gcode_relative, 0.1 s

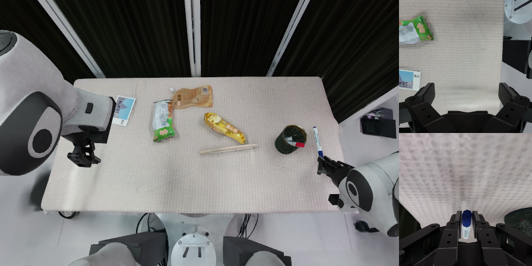R 389 -489 42, 70 6 -71, -7 100 2, 15. L 326 237 310, -2 1 -100, -100 1 2, 85. Camera 155 -25 831, 38 2 -93, 5 -100 0

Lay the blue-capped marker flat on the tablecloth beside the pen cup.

T1 G91 G1 X0.0 Y0.0 Z0.0 A0.1 B0.2 C0.1 S0.0
